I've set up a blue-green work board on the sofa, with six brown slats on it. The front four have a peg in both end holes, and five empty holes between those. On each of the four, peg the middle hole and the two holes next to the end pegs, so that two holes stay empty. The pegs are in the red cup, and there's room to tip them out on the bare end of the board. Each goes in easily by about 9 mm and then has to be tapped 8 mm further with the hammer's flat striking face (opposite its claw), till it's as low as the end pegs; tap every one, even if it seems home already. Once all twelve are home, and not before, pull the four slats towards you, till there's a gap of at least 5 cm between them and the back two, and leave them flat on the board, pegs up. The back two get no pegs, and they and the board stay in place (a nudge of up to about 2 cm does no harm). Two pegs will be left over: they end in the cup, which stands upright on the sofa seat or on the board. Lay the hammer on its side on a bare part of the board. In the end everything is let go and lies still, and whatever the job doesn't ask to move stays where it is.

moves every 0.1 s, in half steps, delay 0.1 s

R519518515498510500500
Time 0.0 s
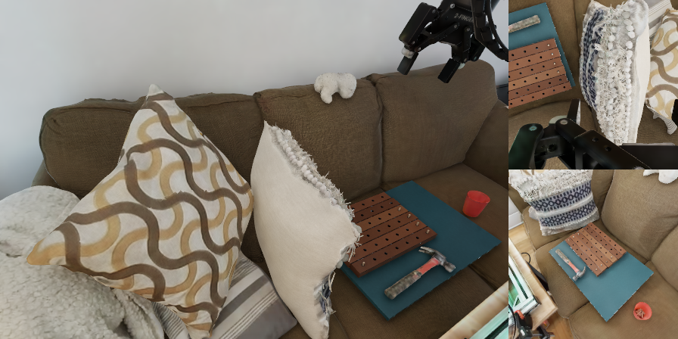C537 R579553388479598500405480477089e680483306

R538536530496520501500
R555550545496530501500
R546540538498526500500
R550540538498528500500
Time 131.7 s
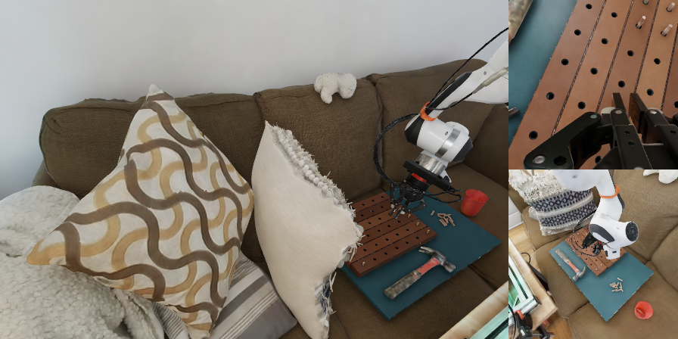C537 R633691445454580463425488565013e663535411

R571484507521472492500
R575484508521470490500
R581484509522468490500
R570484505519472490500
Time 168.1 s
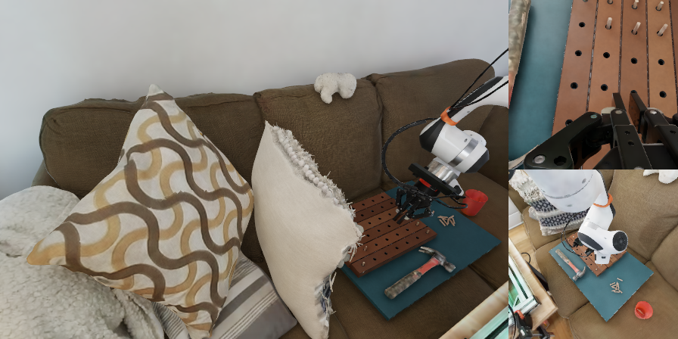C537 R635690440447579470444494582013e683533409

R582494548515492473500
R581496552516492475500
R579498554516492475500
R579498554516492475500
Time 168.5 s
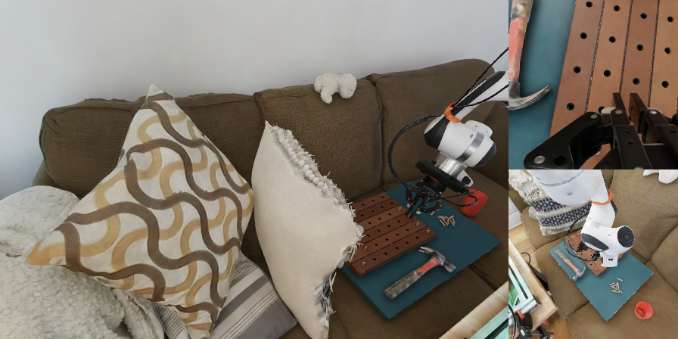C537 R648690447459588475438494578013e680530409

R579500554516492475500
R577500555516492475500
R578500557516492477500
R578500557516492477500
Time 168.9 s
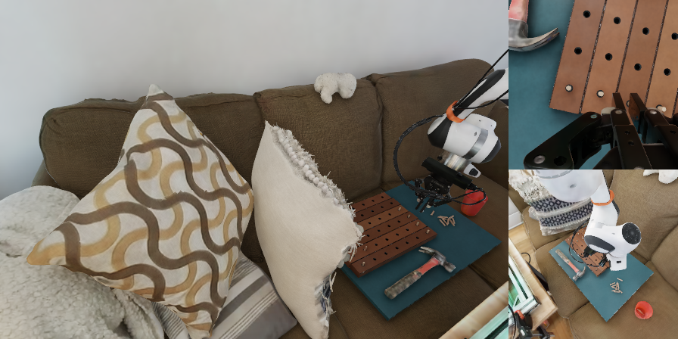C537 R662691456473595482433495574013e677529409

R580500556516492477500
R580502556516492477500
R580504556516492477500
R573506552514492479500
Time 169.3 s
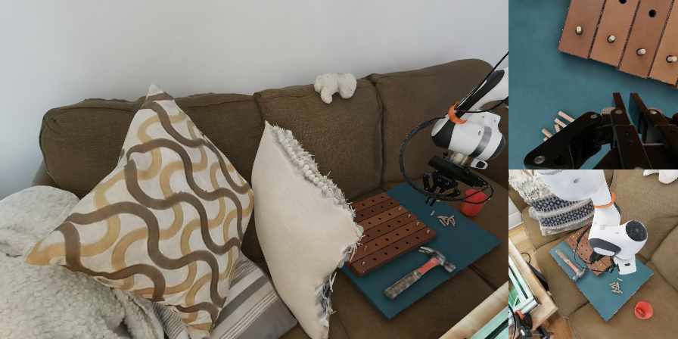C537 R673690464484598489429496570013e676529409

R552508539511494484500
R545514534510496486500
R540516529508496488500
R538520528508496488500
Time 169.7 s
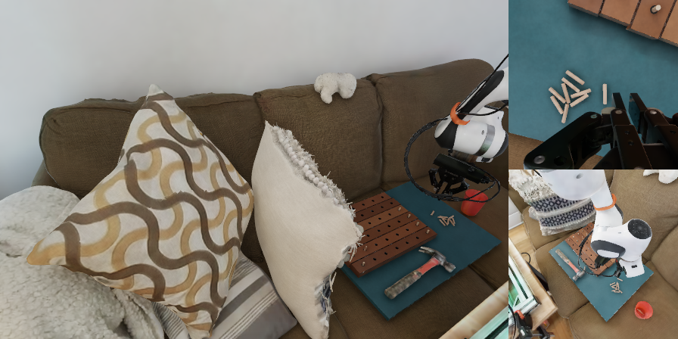C537 R681689469492600494426498567013e674530409

R533520524506496491500
R528520521506498491500
R524518520505498493500
R521518516505498493500
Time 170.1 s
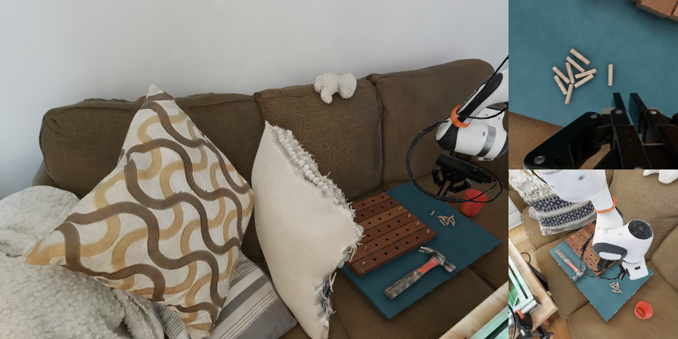C537 R686689473497600498425499566013e673531410

R519518517505498493500
R519518515503498493500
R519518513503498495500
R514516512
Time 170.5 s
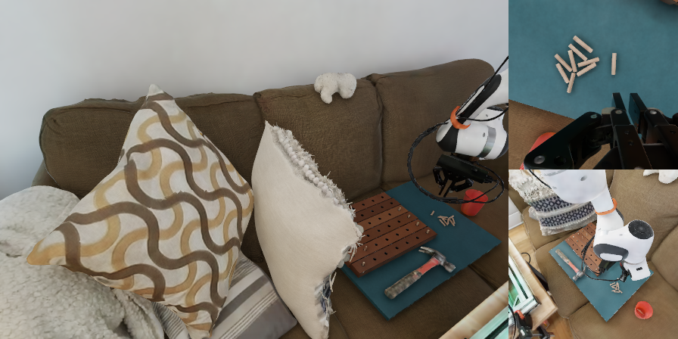C537 R688689474499600499424500565013e673532410

R510516508
R507516505
R505516503
R505516503
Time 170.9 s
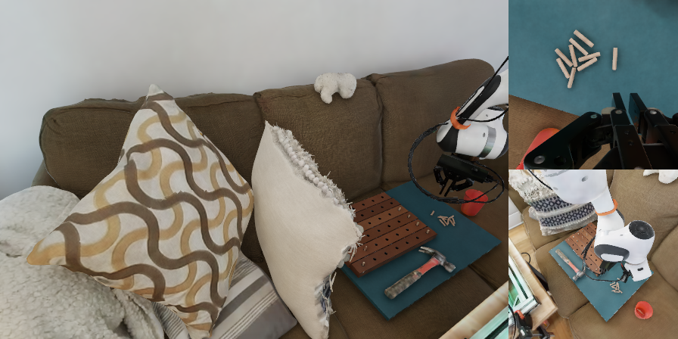C537 R689690475500600500424500565013e673533410

R504514501
R502512502
R502506502
hold
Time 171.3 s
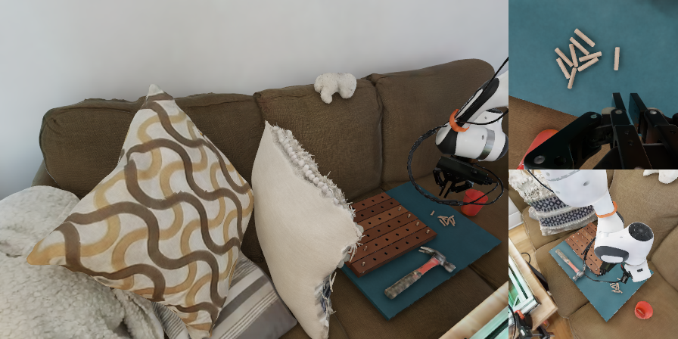C537 R689692475500600500424500565013e673534411

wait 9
R498498498
R498498498
R488516488500500500505
R480534479500500500505
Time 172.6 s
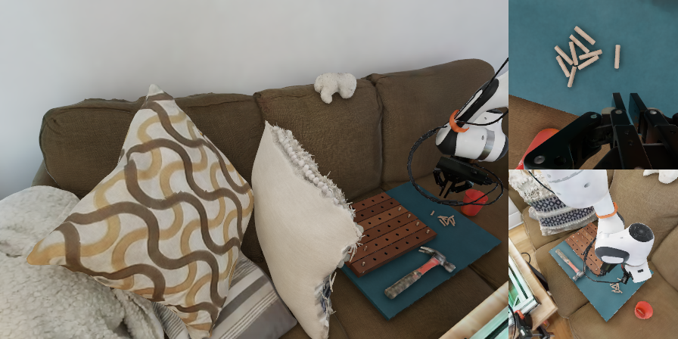C537 R690692475500600500424500565017e673535411

R472552471
R469562465
R477552474
R480548477
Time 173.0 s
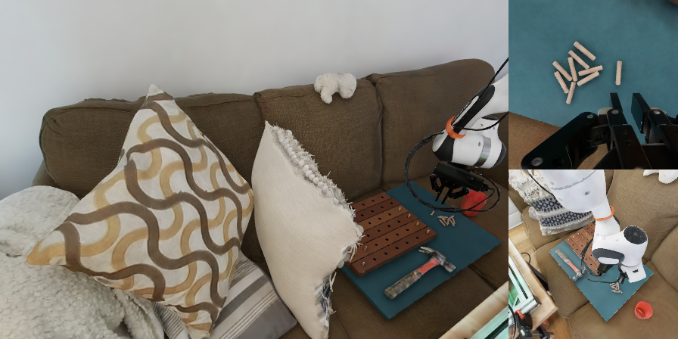C537 R686698471500600499423500564018e673538412

R481540483
R479536486
R482530489
R487530494
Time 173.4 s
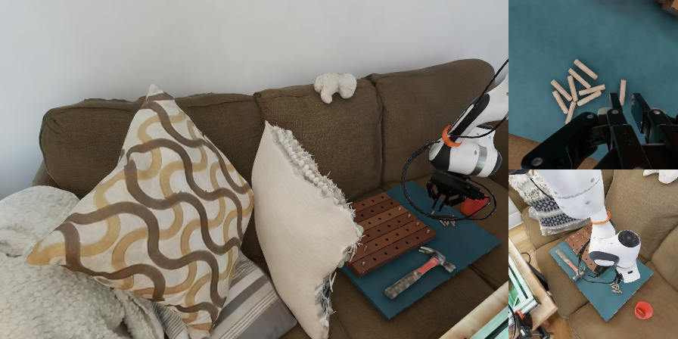C537 R684703468500600499423500563018e672541413

R491528498
R494522501
R495520505
R493520507
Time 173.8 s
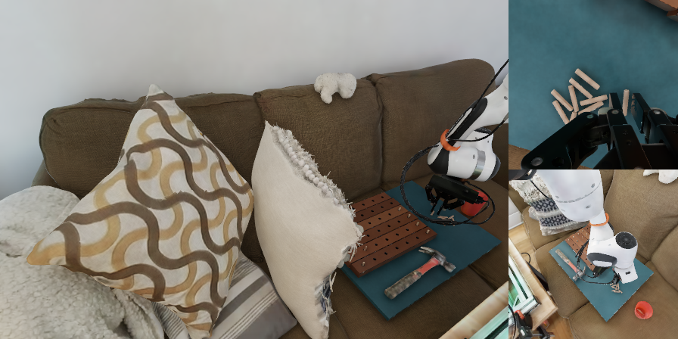C537 R684705467500600499423500563018e672543413

R494520509
R493520507
R493520507
R493518507
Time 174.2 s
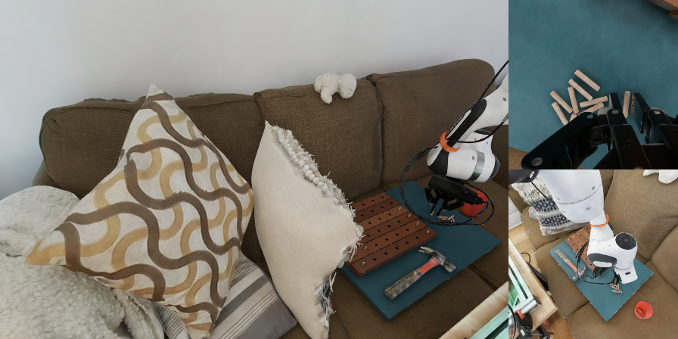C537 R684706467500600499423500563018e672544413

R493518507
R493518507
R493518507
R493518507
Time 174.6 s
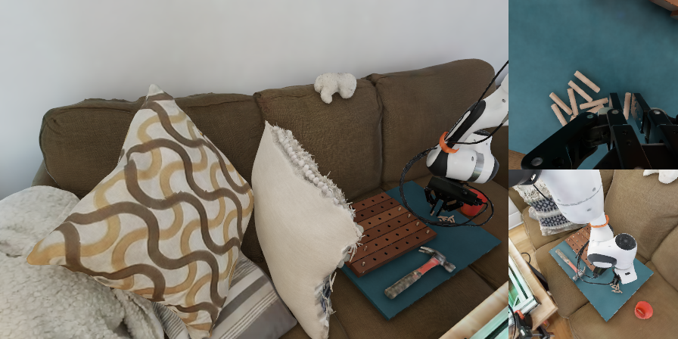C537 R684707467500600499423501563018e672545414

R493518507
R493520507
R493518507
R496516509
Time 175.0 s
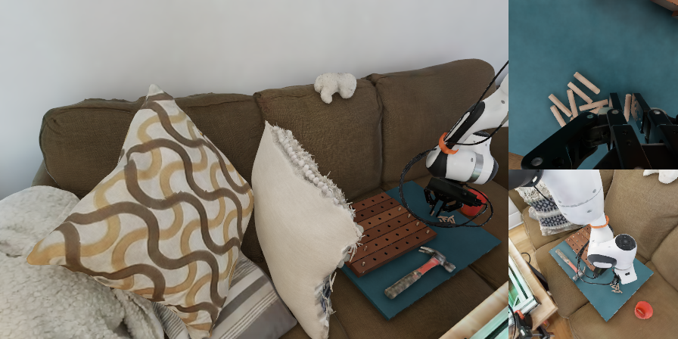C537 R684708467500600499423501563018e672546414

R496514509
R495512507
R495512507
R495512507
R495512505
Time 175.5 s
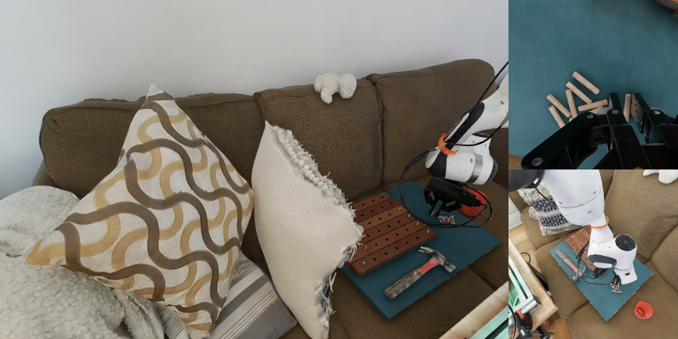C537 R684709467500600499423500564018e672546414

R494508503
R496504503
hold
hold
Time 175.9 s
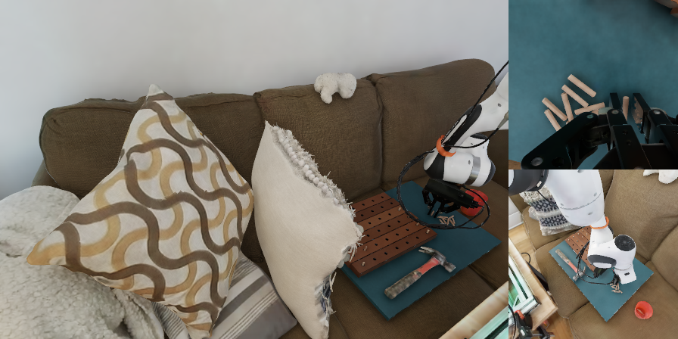C537 R683710468500600500424500565018e672548414

hold
R500500500500500500482
R500500498500500500482
R500500498500500500486
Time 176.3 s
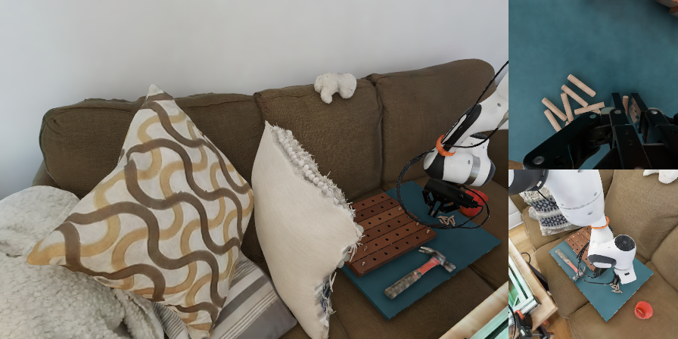C537 R683710468500600500424500565005e671548414

R501500496500500500495
R503500495
R505500495
R505500495
R505500495
R505500495
R505500495
R505500495
R505500495
R505500495
R503500495
R503500495
R503500495
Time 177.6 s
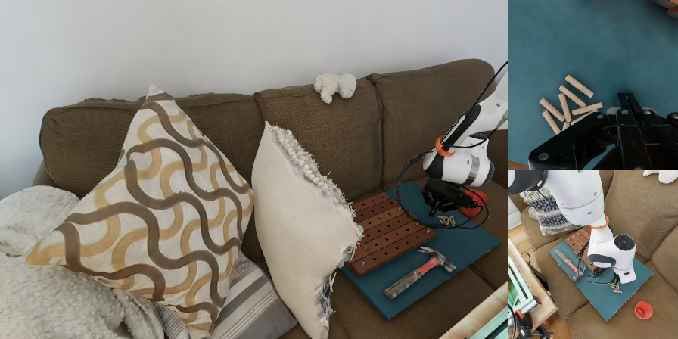C537 R683710468500600501424500565005e671547414

R503500495
R503480495
R502458498498502500496
R500454498498512500496
R494452503498524500496
R487458506498536500496
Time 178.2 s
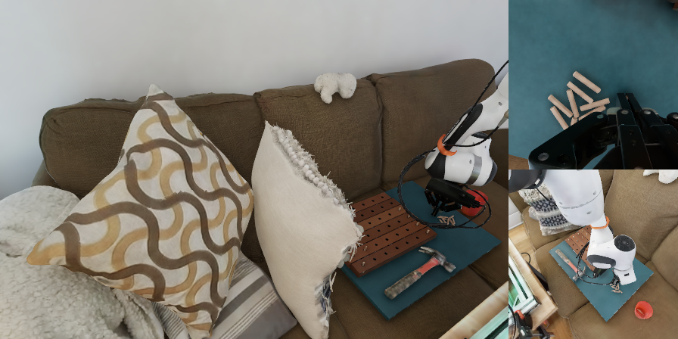C537 R685708468501600501427500569005e671546414

R481466508498544500496
R479474506496548501496
R474478505496550501496
R475480509496552501496
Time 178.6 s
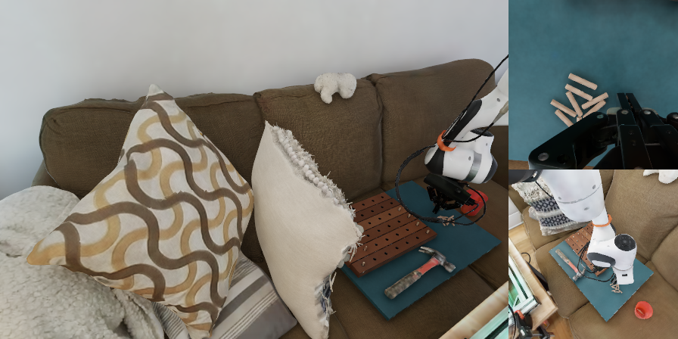C537 R685706468501600502448499586005e669545414

R476480513496552501496
R476482515496552503496
R477484519496552503496
R477492519496540503496
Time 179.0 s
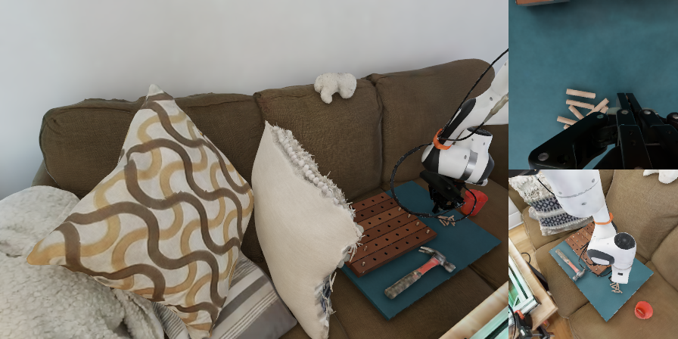C537 R685706468501600501469499595005e666545414

R477500519496526503496
R477506517496516503496
R479512516498510502496
R481518516498506502496
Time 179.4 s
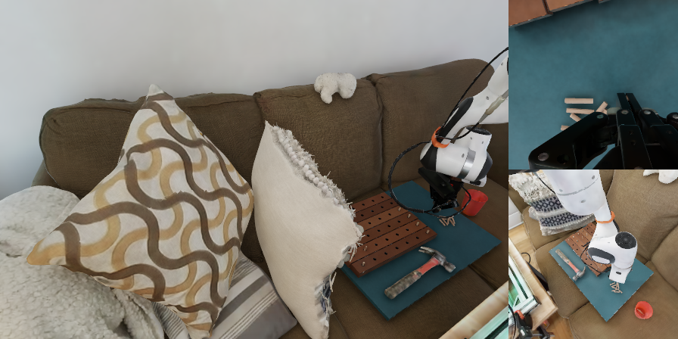C537 R685707468501600501480499598005e665546414

R481518516
R481516518
R481512520
R480510522
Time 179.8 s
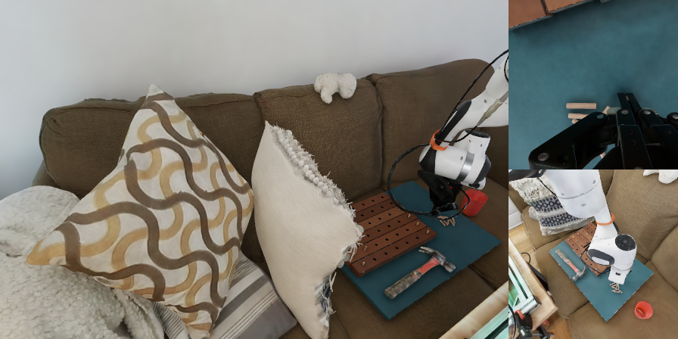C537 R685709468501600500480500598005e665548414

R480506522
R479502520
R481500520
R481498520
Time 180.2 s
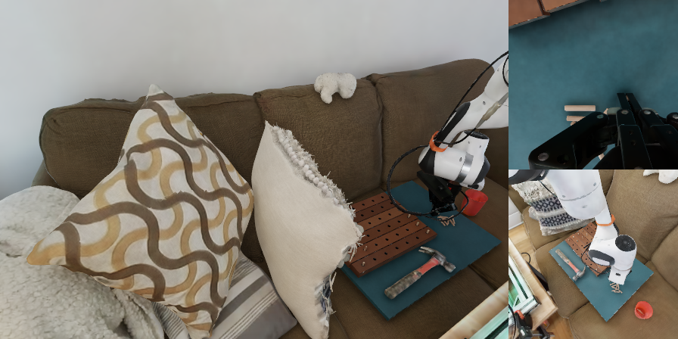C537 R685710469501600501481500598005e664549414

R481500516
R485500509
R493502503
hold
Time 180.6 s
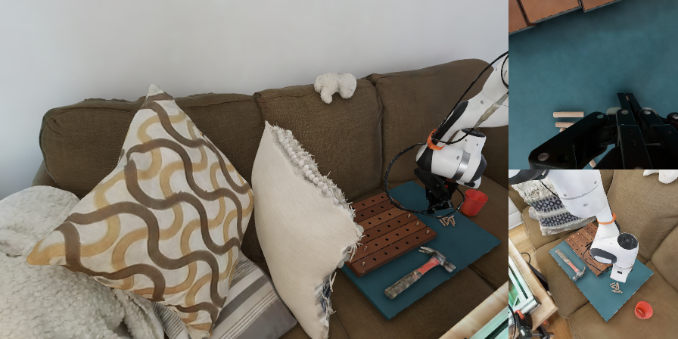C537 R682709471500600501481499598005e664549414

R504500497
R506500497
hold
hold
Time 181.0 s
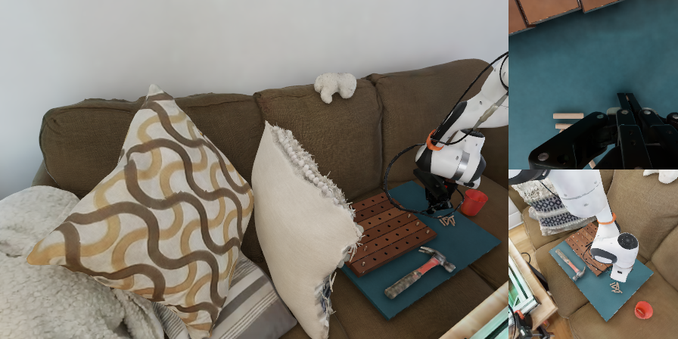C537 R682710471500600500482500598005e663549414

hold
R498498498500500500520
R498498498500500500520
R498498500500500500518
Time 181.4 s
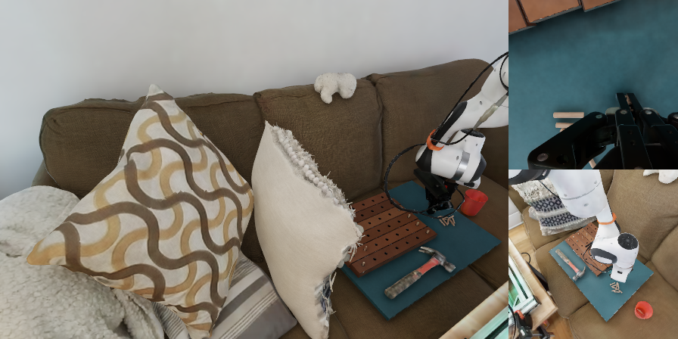C537 R682710471500600500482500598016e663549414

R500498498500500500508
R502498500501500486500
R504496499505500473500
R502496498507498460500
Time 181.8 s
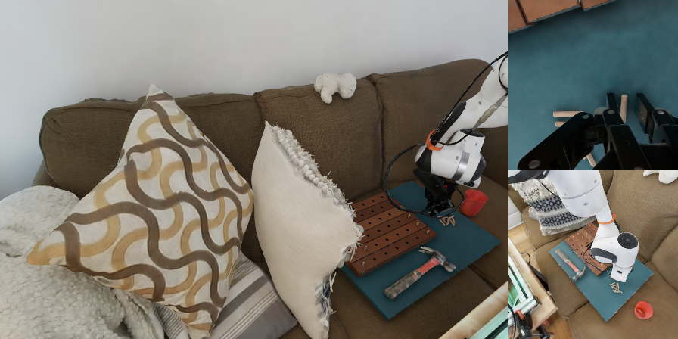C537 R683709471504600500482500598025e658550413

R497498496510498453500
R501498496511498451500
R507498497513498449500
R516498497513498449500
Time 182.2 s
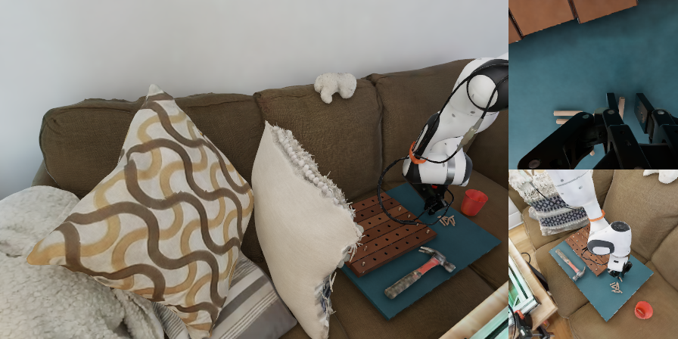C537 R681708471529596504482502598025e636557407

R522500498513498449500
R524502496511498451500
R524502498511498451500
R520506500508498466500
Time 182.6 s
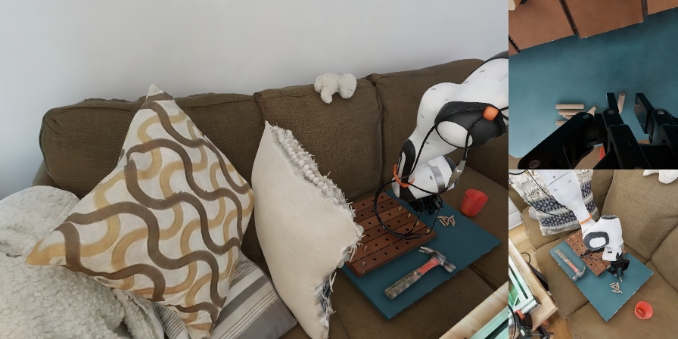C537 R682707470551586509482501598025e619567396

R517510503504498479500
R519514503502498489500
R521514502e517508513
R518512501e522498520
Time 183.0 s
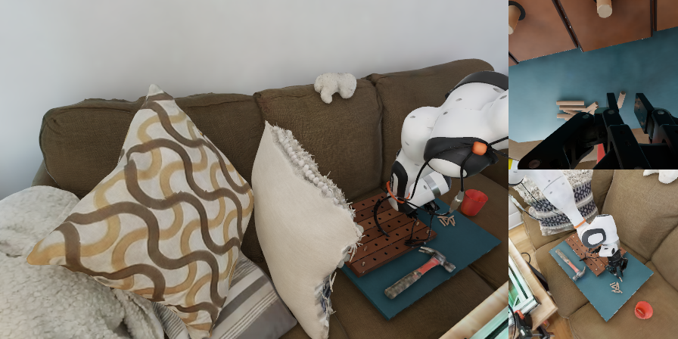C537 R682707471557581512481499598025e613573391

R514514499
R510514500
R508516499
R508516499
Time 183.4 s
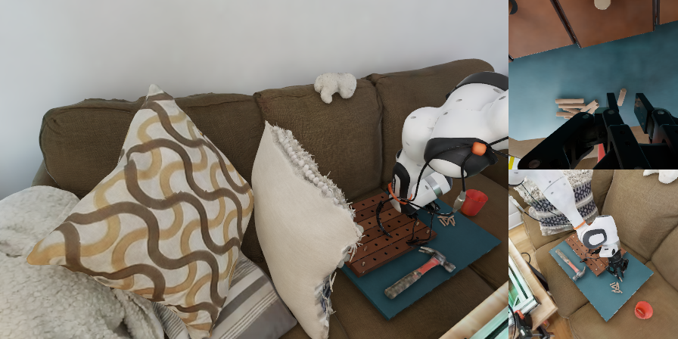C537 R683707471558581512482499598025e613573391

R507516497
R509516496
R509516496
R506516497
R502512498
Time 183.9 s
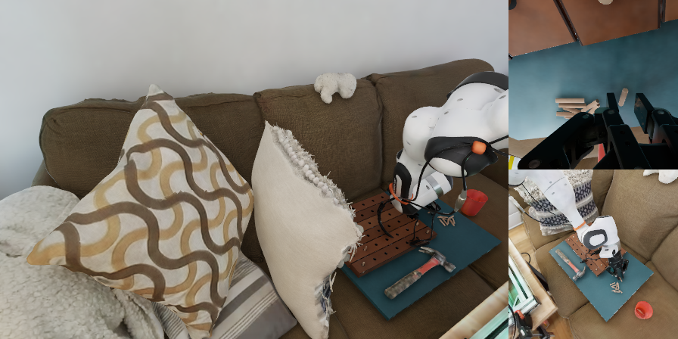C537 R684708471558581511482500598025e614573392

R498506500
R496502499
R494502499
R494502499
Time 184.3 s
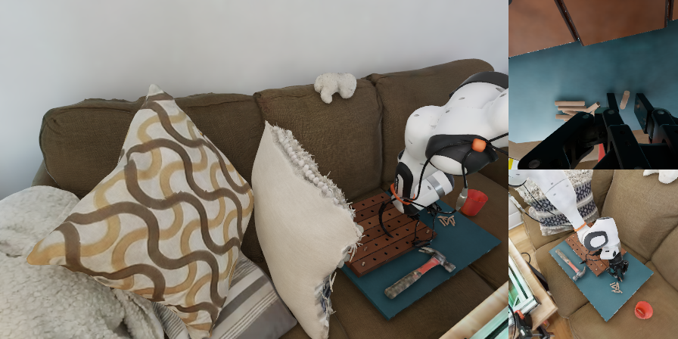C537 R685709471558581511481500598024e616573393

R494502499
R493502497
R494502499
R494502499
R494502499
R494502499
R493500497
R491498498
R491498498
R491498498
R491500498e505486507
R491500498e506484509
R491500498
R491502498
R491502498
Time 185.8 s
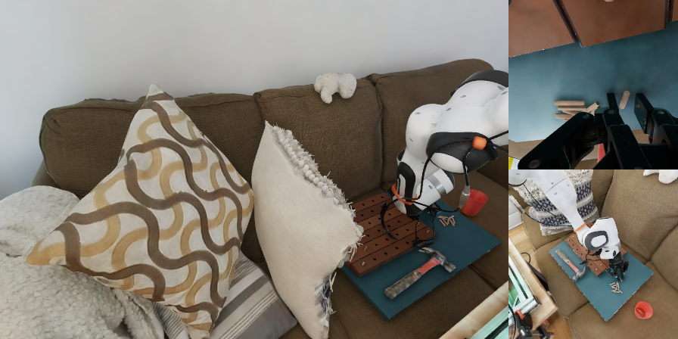C537 R685709471558581511481501598024e616572394

R491502496
R493502495
R493502495
R493502495
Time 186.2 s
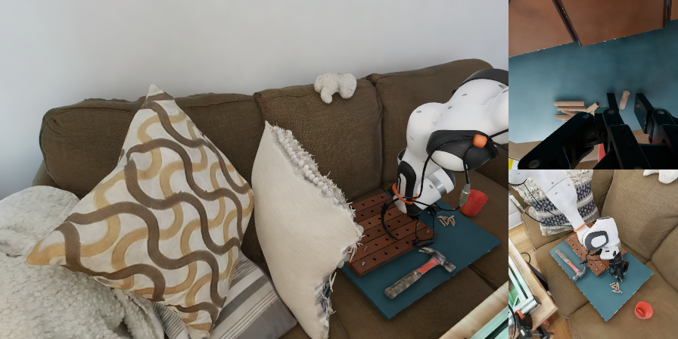C537 R685709471557581511481500598024e617572395

R493502495
R493502495
R491502496
R493502495
R493502495
R493502495
R493502495
R491502496
R491500496
R491498496
R491498496
R491498496
R491498496
R491500496e505486507
R491500496e506486509
R493502495
R495502493
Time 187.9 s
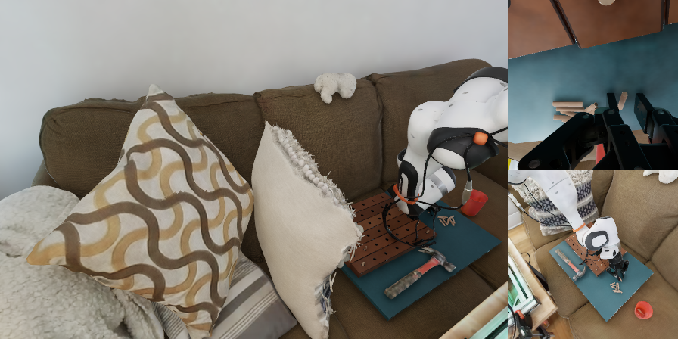C537 R684709471557581511481500598024e617571395

R497502493
R499502492
R501502492
R503502493
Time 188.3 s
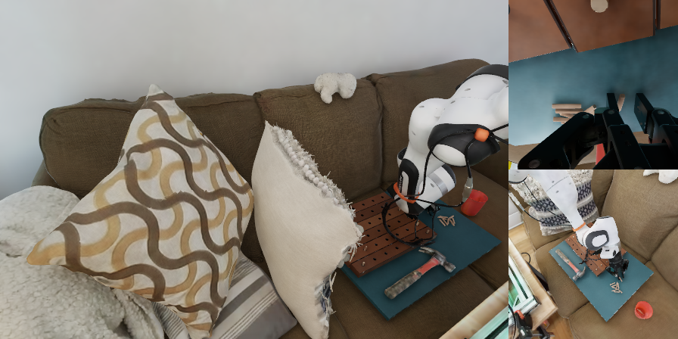C537 R683709471556582511481500598024e618570396

R503502493
R503502493
R503502493
R503502493
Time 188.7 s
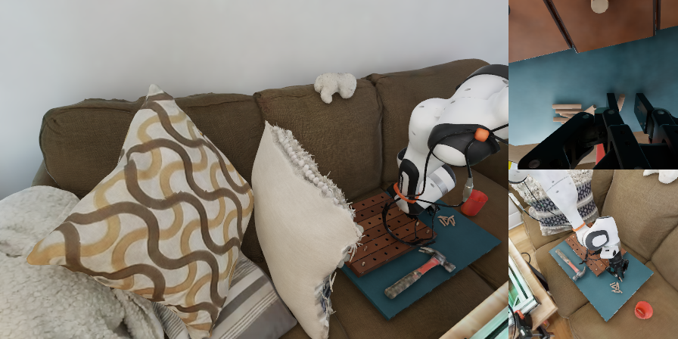C537 R683709471556582511481500598024e618570396

R503502493
R503502493
R503500493
R503500493
R501500496498502500476
R500500498498502500476
R500500502500500500479
R499500508500500500490
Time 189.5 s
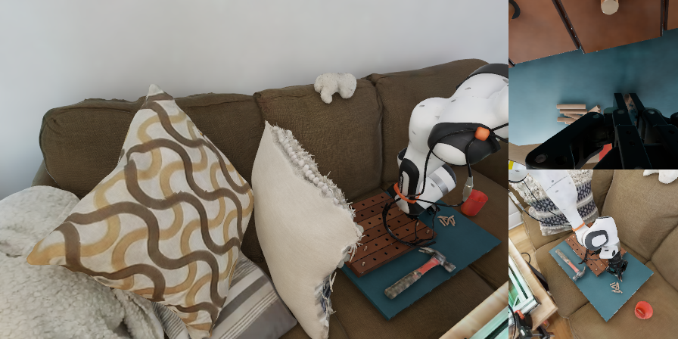C537 R683709470556582510482500598005e618569396

R501500508
R501500508
R501500508
R501500508
R501500508
R501500508
R501500508
R501500508
R501500508
R502500510
R502500510
R501500508
R501500508
R499476506
R497452505498500502496
R475422488494498513496
R456394470491496526496
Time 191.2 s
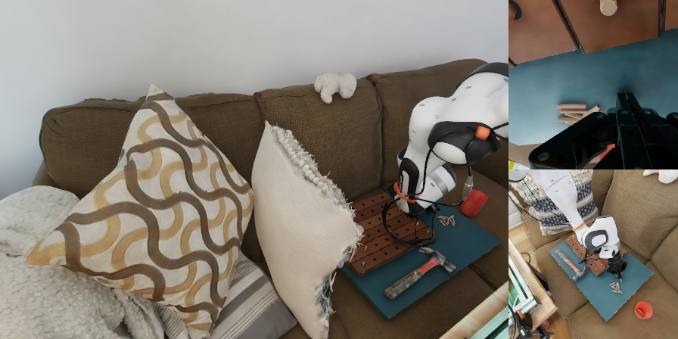C537 R681706470555583510482500598004e618562396

R436380449487492539496
R425376435482492548496
R423394427483492552496
R425412426483490552496
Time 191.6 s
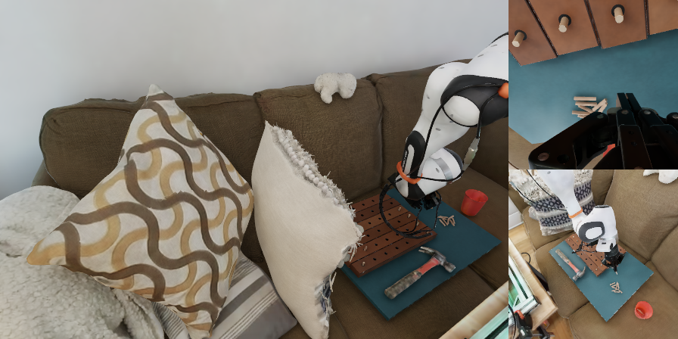C537 R669694462535593504479504598004e625543399

R448436440489492541496
R455454441489490537496
R456472437489490537496
R465482445491492530496
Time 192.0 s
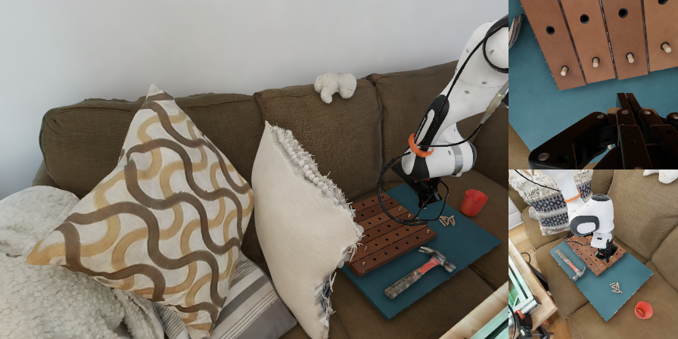C537 R659690455517599499476506597004e638529402

R465486443492492532496
R462486440490492534496
R472488446493494528496
R469490443491494530496
